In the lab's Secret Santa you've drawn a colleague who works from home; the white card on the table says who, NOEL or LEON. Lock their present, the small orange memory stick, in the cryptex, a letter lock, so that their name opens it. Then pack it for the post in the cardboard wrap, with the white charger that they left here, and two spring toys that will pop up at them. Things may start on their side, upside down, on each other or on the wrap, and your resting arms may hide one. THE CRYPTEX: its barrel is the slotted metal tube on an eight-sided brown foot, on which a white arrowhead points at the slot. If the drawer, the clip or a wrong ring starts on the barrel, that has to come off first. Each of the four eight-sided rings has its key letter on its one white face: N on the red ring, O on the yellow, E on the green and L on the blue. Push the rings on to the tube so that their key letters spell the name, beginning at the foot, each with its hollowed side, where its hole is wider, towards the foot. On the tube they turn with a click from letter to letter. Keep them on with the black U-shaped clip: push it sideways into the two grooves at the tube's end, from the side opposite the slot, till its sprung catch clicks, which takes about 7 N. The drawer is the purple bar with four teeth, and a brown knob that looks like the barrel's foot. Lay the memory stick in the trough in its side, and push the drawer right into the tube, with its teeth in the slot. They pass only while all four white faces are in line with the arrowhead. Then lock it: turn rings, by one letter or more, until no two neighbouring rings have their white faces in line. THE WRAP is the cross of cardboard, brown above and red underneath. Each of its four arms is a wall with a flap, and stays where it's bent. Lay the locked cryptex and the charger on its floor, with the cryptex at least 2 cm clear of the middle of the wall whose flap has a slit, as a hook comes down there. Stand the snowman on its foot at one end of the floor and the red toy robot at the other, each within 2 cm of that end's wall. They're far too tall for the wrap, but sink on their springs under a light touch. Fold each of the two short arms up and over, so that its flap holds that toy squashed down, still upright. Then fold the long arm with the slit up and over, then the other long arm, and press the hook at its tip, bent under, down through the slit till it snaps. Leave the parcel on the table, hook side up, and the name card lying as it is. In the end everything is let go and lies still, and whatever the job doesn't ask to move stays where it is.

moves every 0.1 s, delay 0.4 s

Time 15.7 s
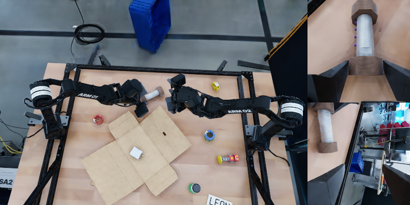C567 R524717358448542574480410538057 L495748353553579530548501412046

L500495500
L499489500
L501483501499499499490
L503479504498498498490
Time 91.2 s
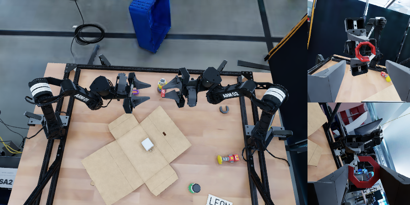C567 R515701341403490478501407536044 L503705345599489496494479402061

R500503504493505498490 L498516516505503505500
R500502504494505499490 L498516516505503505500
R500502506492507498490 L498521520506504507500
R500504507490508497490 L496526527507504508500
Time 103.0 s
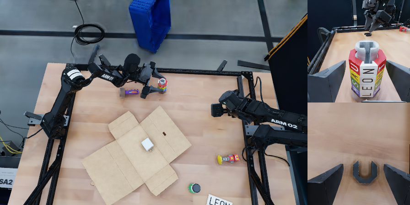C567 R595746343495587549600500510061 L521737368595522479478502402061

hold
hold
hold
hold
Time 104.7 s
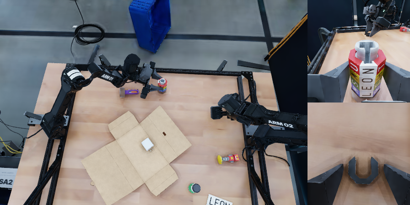C567 R596751342496587549600500508061 L521737368596521480479502402044

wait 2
R500500499500500499460
R500500499500500500460
R500500500500500500460
R498496503501500501460
R499497502500500500460
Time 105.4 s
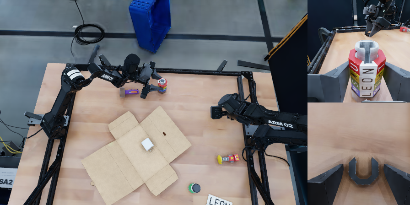C567 R596751342496587549600500508050 L521737368596521480479502402044

R499498501500500500460
R491487504501491500490
R483475506501483500490
R473476509501480500490
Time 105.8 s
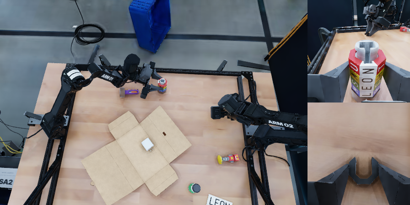C567 R596751341496588548600500508043 L521737368596521480479502402044

R467485510501481500490
R476492508501488500490
R476492508501488500490
R471491510500485500490
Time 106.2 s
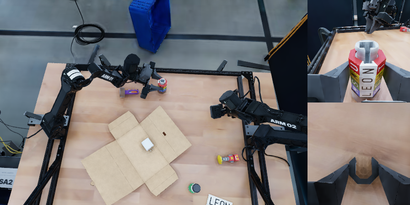C567 R590745344488588547596500526043 L521737368596521480479502402044

R474491509501487500490
R473492509501487500490
R469491510501485500490
R474491509501487500490
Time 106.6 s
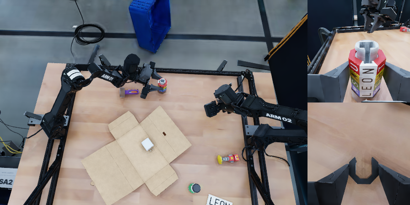C567 R580742348478587544590500544043 L521737368596521480479502402044

R474491508501487500490
R470491510501485500490
R473491509501487500490
R474492509501487500490
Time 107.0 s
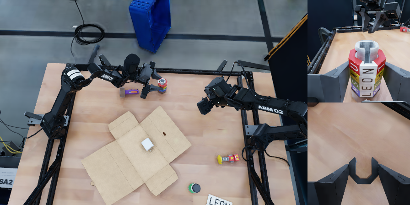C567 R569739351470587539579500561043 L521737368596521480479502402044

R470491510500485500490
R474492508500487500490
R474492509501487500490
R470492510501485500490
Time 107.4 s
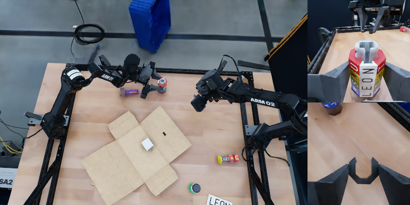C567 R559736355464587533568500573043 L521737368596521480479502402044

R474491508501487500490
R475491508501488500490
R474493508500487500490
R475493508501487500490
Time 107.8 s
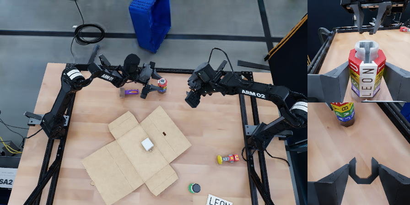C567 R547733359457587525551501586043 L521737368596521480479502402044

R485496504501493500490
R488496504500495500490
R488496504500494500490
R487495504501493500490
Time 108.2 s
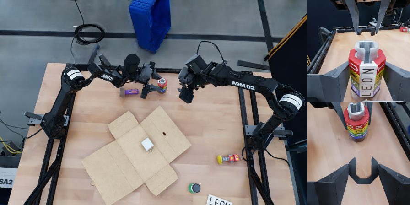C567 R538731362453587516535501594043 L521737368596521480479502402044

R489496504501494500490
R491497503500496500490
R493498502500497500490
R494498502501497500490
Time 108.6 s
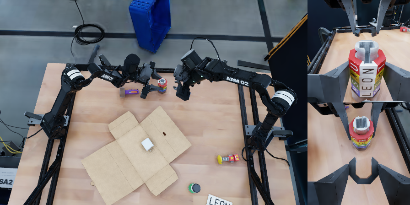C567 R533730364452587513528501596043 L521737368596521480479502402044

R495498502
R495498502500498500490
R495498501500498500490
R496498501
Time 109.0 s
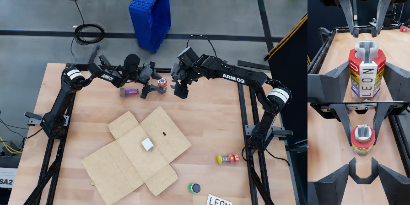C567 R530729365451587510523501597043 L521737368596521480479502402044

R498499501
hold
hold
hold
